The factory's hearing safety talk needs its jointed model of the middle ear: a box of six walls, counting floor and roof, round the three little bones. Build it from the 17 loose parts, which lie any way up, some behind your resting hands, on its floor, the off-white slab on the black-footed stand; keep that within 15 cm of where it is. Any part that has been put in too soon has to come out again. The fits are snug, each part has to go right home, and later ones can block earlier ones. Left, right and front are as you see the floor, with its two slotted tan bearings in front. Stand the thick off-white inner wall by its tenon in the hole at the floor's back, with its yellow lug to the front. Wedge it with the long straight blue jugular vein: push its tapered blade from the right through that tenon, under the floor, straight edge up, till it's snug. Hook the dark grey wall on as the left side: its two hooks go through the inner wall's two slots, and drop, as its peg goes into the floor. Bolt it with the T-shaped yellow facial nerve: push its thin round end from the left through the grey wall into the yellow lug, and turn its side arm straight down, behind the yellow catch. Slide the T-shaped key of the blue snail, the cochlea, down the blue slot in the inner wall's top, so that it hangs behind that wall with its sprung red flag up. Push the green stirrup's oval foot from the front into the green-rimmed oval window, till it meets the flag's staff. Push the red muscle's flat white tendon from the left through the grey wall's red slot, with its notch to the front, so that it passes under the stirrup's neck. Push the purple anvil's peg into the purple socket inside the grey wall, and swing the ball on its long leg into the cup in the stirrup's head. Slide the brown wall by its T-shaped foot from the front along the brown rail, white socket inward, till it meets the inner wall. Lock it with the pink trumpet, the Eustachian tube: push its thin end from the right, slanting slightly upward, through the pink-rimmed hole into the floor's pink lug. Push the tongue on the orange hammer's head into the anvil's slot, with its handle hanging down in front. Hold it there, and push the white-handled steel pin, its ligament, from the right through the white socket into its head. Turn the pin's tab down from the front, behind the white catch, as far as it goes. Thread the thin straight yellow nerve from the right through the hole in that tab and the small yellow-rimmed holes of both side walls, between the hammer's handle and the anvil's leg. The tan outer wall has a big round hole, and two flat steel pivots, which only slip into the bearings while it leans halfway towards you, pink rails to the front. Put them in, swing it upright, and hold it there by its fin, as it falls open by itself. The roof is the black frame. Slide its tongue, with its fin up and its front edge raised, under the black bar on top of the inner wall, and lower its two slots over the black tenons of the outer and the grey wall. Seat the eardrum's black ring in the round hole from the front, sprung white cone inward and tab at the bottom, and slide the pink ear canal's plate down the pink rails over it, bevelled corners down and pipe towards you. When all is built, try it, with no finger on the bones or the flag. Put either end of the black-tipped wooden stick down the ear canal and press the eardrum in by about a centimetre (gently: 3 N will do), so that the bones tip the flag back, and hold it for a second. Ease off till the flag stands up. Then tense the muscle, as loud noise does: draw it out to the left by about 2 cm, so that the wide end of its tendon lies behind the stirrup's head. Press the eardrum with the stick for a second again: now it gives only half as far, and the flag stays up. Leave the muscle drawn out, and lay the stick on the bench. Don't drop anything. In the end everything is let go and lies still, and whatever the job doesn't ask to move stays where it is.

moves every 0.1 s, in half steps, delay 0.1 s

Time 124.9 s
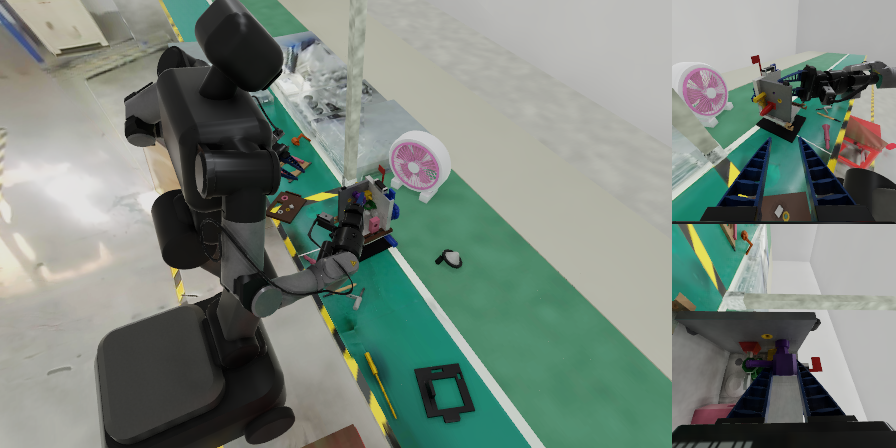C546 R524725497525497597496400498030e456703395 L475722518584529455453498412037e356682532

R501502498500500500519
R501502498500500500519
R501502498500500500516
hold
hold
